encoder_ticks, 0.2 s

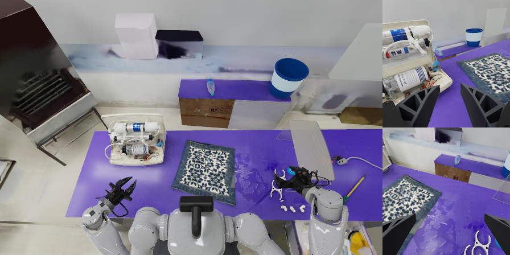R joints 5 50 22 -124 67 48 55, 255 -424 356, 76 28 -58, 36 -93 2, 89. L joints 129 -78 -160 -129 -26 27 -81, 249 356 224, 82 -48 -31, -52 -85 -5, 39. Camera -88 0 1276, 55 3 -84, 2 -100 -2
2110,2620,2298,639,2813,2598,2675,89,3512,1157,224,583,1753,2351,1127,39

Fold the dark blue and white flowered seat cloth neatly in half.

2110,2620,2298,639,2813,2598,2675,89,3557,1160,291,510,1787,2321,1108,38
